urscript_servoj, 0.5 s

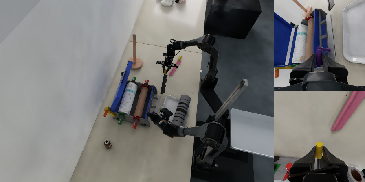R joints -15 105 -63 21 54 61, 330 -316 74, 6 26 -96, -100 -2 -7, 16. L joints -16 94 -39 76 -29 3, 344 102 125, 51 -62 -60, -77 0 -64, 16. Camera 316 639 1234, 13 -52 -84, -97 -25 0
servoj([-0.2552, 1.8241, -1.1006, 0.3718, 0.9423, 1.0657]) # right
rq_move(214) # right
servoj([-0.2766, 1.6423, -0.6839, 1.3346, -0.5147, 0.0573]) # left
rq_move(213) # left

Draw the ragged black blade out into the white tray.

servoj([-0.2186, 1.6802, -0.8673, 0.3891, 0.8564, 1.0851]) # right
rq_move(255) # right
rq_move(231) # left
